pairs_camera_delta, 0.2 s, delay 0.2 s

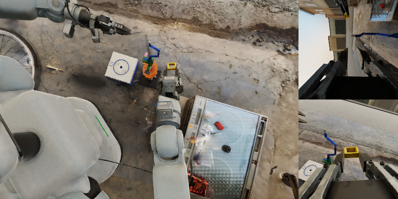R 88 -125 645, 12 -85 51, 97 -1 -24, 33. L -85 -275 665, 96 26 7, -10 10 99, 22. Camera 1253, 0 -11 -99

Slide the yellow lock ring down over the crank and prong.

R: position x=-69 y=-88 z=-12 rotation rx=+10.4 ry=-8.7 rz=+12.7 grip=-33 | L: position x=+0 y=+0 z=+0 rotation rx=+0.0 ry=-0.1 rz=+0.1 grip=-1
